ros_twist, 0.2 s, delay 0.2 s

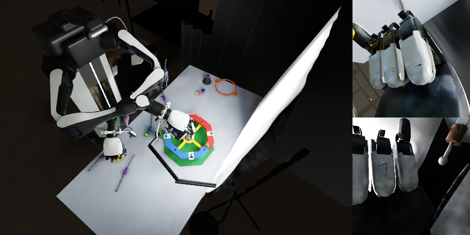R 532 29 233, 3 38 -92, -92 -34 -17, 90, tips 35 125 70, 36 9 77, 23 74 8, 39 72 -5, 53 72 -17. L 287 -222 54, -34 -37 -86, 76 -65 -3, 14, tips 31 -93 69, 31 -52 72, 20 -74 9, 32 -73 -5, 47 -73 -20. Camera 792 -290 1024, -36 40 -84, 74 67 0

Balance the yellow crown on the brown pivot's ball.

right_twist: {linear: {x: 0.000, y: 0.000, z: 0.000}, angular: {x: 0.00, y: 0.00, z: 0.00}}
right_gripper: {position: 0.095}
right_thumb: {thumb_x: 0.000, thumb_y: 0.000, thumb_z: 0.000}
right_index: {index_x: 0.000, index_y: 0.000, index_z: 0.000}
right_middle: {middle_x: 0.000, middle_y: 0.000, middle_z: 0.000}
right_ring: {ring_x: 0.000, ring_y: 0.000, ring_z: 0.000}
right_little: {little_x: 0.000, little_y: 0.000, little_z: 0.000}
left_twist: {linear: {x: 0.005, y: 0.101, z: 0.099}, angular: {x: 0.01, y: 0.04, z: -0.01}}
left_gripper: {position: 0.000}
left_thumb: {thumb_x: 0.000, thumb_y: 0.000, thumb_z: 0.000}
left_index: {index_x: 0.000, index_y: 0.000, index_z: 0.000}
left_middle: {middle_x: 0.000, middle_y: 0.000, middle_z: 0.000}
left_ring: {ring_x: 0.000, ring_y: 0.000, ring_z: 0.000}
left_little: {little_x: 0.000, little_y: 0.000, little_z: 0.000}
